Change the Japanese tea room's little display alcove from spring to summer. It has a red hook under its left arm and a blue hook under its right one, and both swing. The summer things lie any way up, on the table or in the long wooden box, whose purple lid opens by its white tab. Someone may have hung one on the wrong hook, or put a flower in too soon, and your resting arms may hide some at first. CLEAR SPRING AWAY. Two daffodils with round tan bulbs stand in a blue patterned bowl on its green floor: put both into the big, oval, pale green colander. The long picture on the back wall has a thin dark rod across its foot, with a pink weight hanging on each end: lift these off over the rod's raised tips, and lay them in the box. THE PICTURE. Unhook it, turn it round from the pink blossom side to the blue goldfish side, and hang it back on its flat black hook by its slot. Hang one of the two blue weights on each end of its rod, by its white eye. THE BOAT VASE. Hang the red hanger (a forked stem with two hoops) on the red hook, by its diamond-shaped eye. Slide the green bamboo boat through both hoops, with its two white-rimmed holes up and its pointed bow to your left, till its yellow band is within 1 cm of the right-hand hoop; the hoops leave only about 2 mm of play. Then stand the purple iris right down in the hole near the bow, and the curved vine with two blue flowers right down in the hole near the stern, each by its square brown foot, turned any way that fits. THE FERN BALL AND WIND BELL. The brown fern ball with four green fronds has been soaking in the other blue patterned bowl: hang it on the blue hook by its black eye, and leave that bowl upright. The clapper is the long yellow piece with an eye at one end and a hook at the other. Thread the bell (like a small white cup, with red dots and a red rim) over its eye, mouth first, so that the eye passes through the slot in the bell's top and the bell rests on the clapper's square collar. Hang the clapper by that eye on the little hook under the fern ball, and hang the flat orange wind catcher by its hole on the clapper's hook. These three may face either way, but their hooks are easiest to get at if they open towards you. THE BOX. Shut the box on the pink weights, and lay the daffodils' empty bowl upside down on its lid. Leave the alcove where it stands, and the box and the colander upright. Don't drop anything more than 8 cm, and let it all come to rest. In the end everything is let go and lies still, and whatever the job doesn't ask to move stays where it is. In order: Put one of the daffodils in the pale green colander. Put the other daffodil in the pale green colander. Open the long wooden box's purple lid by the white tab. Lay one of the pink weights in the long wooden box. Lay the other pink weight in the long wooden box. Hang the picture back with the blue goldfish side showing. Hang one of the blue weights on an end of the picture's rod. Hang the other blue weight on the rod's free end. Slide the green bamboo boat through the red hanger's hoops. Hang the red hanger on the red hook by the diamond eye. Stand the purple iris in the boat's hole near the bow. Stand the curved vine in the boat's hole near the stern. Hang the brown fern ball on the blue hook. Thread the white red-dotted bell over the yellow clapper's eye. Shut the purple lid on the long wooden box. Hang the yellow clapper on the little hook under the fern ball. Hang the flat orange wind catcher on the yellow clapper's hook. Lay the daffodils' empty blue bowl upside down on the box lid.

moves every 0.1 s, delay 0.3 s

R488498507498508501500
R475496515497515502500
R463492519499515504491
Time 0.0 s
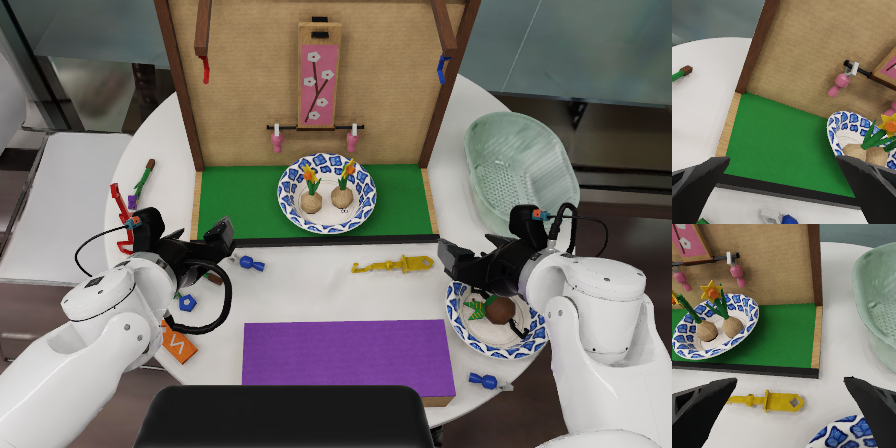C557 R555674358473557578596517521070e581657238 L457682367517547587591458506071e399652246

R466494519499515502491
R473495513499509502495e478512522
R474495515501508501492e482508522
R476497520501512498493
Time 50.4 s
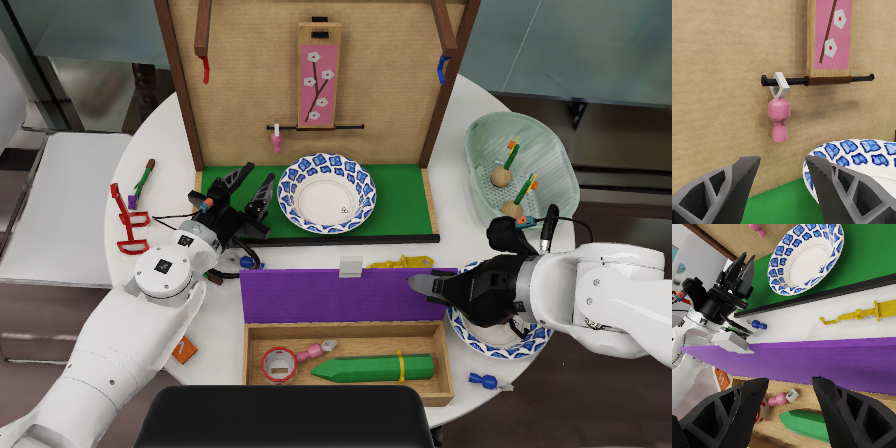C557 R535662334444567549582554521028e613575255 L477688399545500589589500455030e423661269

R518490507514493493500
R517491509514494493500
R516490512515494493500
R517491513515493492500
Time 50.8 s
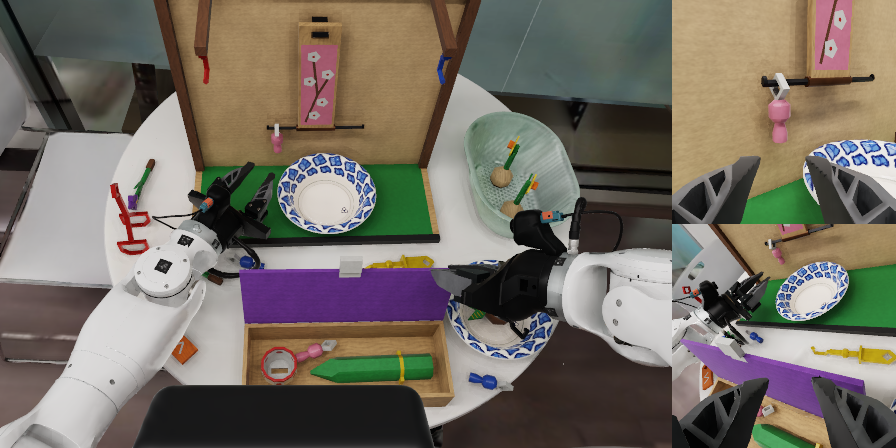C557 R541657337443559556582539542028e610567252 L477688399545500589589500455030e423661269

R518492516514493492500
R517493517511494493500
R511495513508496495500
R508496511506496497500
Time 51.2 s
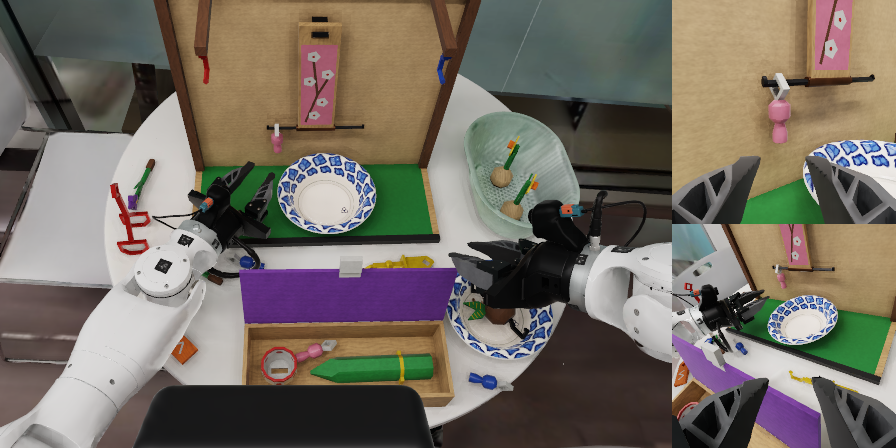C557 R548653343442552563579518558028e609565251 L477688399545500589589500455030e423661269

R507497509504496497500
R508498510504498497500
R506499507503498498500
R505499505502498499500
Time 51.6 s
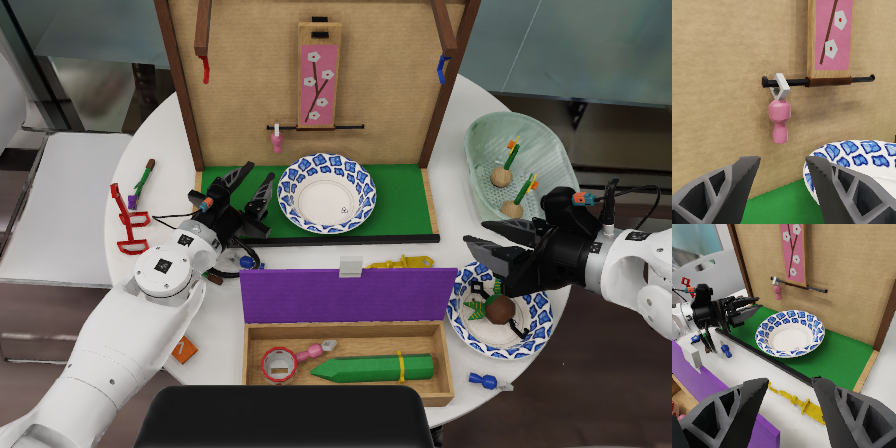C557 R551651348441549564576507564028e610567251 L477688399545500589589500455030e423661269

R504499505502499499500
R504499505502499499500
R504499505502498499500
R504500505502498499500
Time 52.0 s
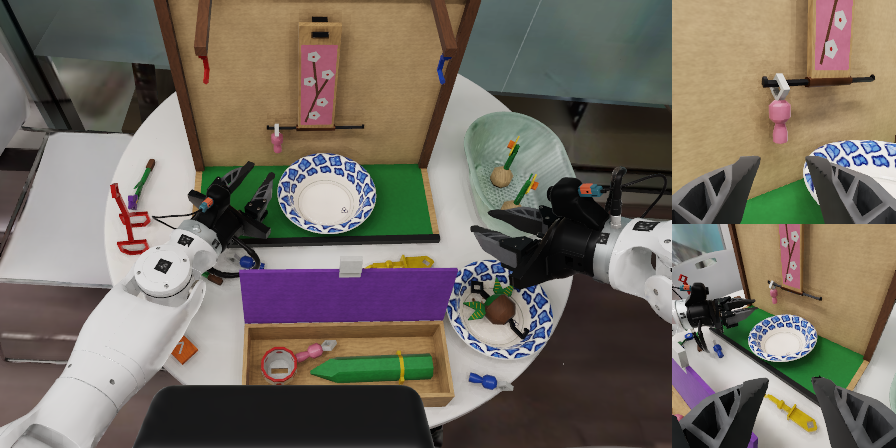C557 R553650351440548565574503567028e610568252 L477688399545500589589500455030e423661269

R502501503
hold
hold
hold
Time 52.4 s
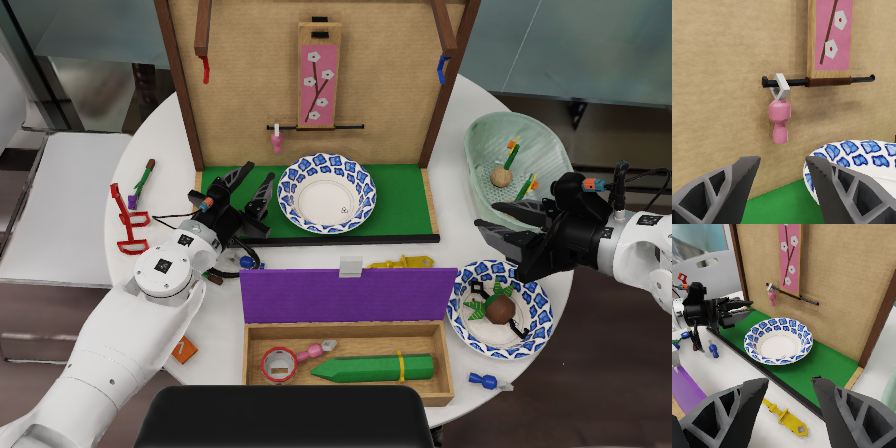C557 R554649352439546565573500568028e611569253 L477688399545500589589500455030e423661270

L505501510
L508501518
L510501518
L507502512500500500500
L507502509
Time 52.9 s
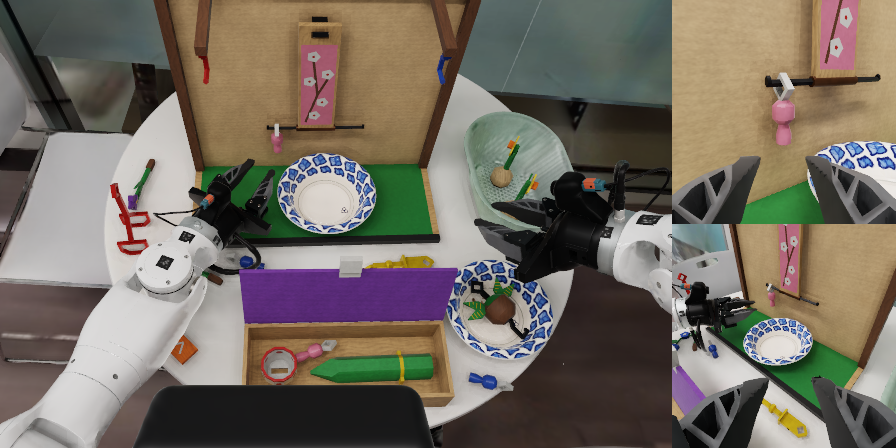C557 R554649352439547565573500568028e611569253 L478688403545500590590500455030e425660273

L507502508
L506502507
L505502506
L505502506
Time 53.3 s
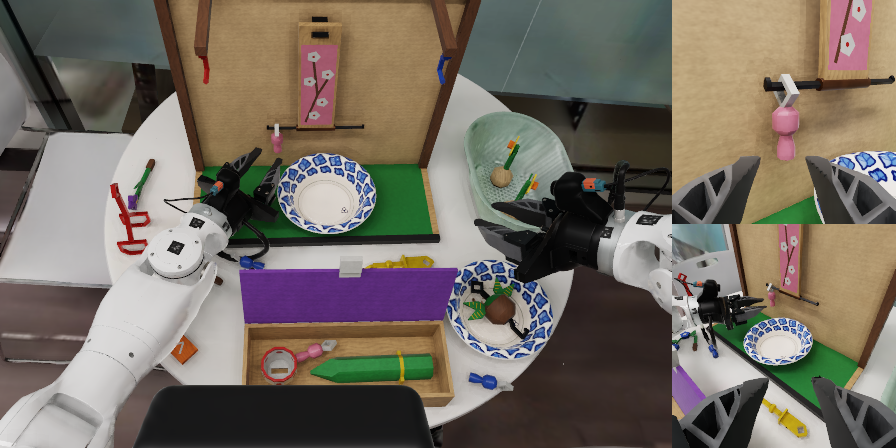C557 R554649352439547564573500568028e611569253 L480688408544499590590500456030e429659278

L505501506
L505501505
L504501503
L503501500
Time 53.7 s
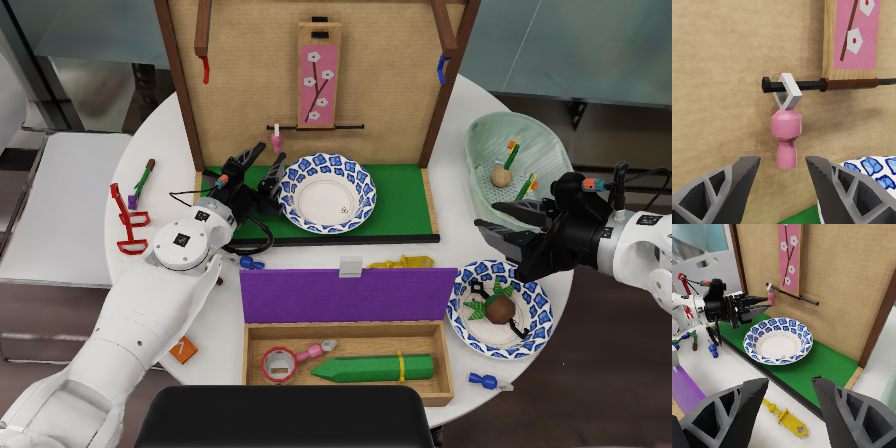C557 R554649352439547564573500568028e611569253 L481688411544499590590500456030e431658281

L502502499
L502502499500500501471
L502502499500500501471
L502501499500500500484
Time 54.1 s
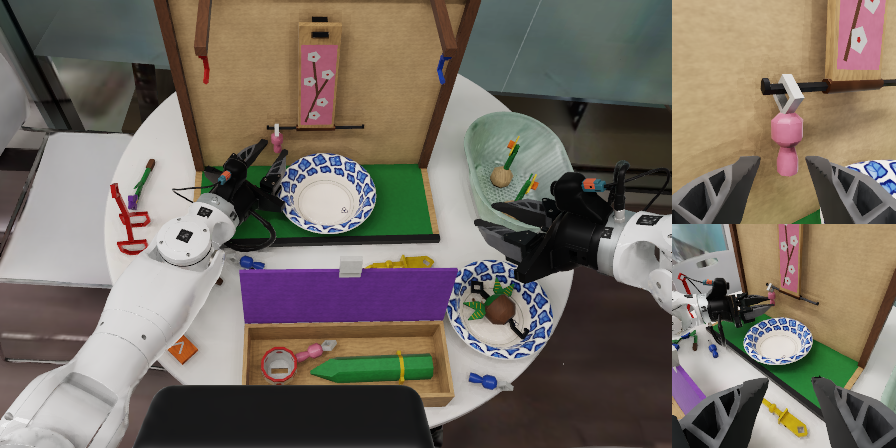C557 R554649352439547564573500568028e611569253 L482688412544499590590500456030e432657282

L502501499500500500488
L502501499500500500488
L502501499500501500488
L502501499
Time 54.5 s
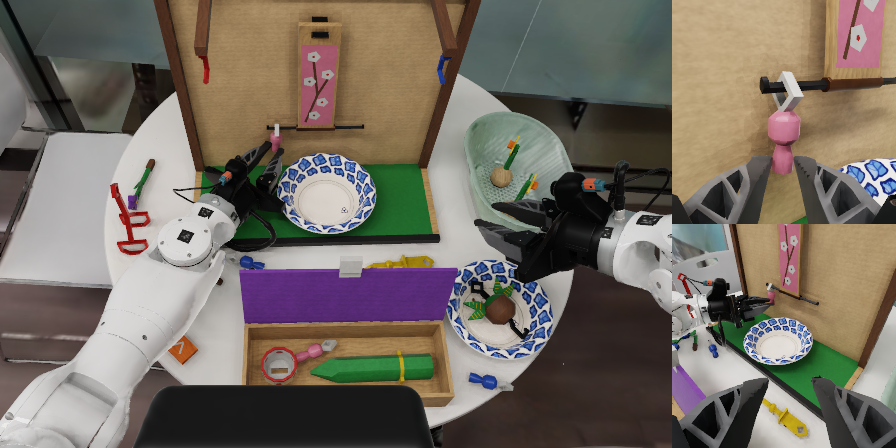C557 R554649352439547564573500568028e611569253 L482688412544499590590501456014e432657283

L501501499
hold
L501501499
hold
